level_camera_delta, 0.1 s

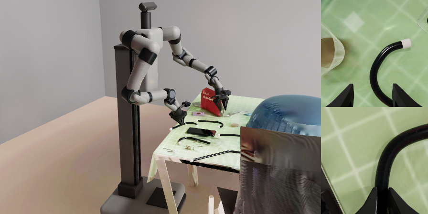R 137 795 1875, 32 89 32, 70 0 -71, 10. L 397 705 1892, 16 87 -46, -95 1 -31, 34. Base. Camera 813, 0 34 94, 100 0 0

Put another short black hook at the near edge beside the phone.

R502501499500500500526 L500500500500500500502 B500500500
